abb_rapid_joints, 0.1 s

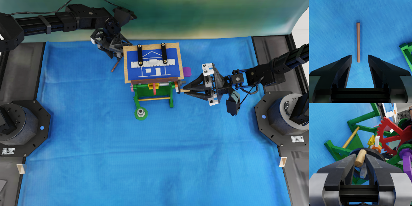R joints -35 7 67 -42 -61 -55, 94 -124 98, -5 95 -30, 37 29 88, 14. L joints 39 21 8 -1 61 -22, 265 136 58, 0 0 -100, -49 -87 0, 26. Camera -207 3 771, 36 -1 -93, -3 -100 0
T_ROB_R: MoveAbsJ [-34.6,7.1,67.1,-42.2,-61.1,-55.2], vmax, fine, tool0;
T_ROB_R: g_MoveTo 14.1;
T_ROB_L: MoveAbsJ [39.0,21.3,7.7,-0.6,60.9,-21.8], vmax, fine, tool0;
T_ROB_L: g_MoveTo 25.7;

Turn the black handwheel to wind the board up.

T_ROB_R: MoveAbsJ [-35.9,5.2,66.4,-44.3,-59.5,-42.4], vmax, fine, tool0;
T_ROB_R: g_MoveTo 12.3;
T_ROB_L: g_MoveTo 24.4;
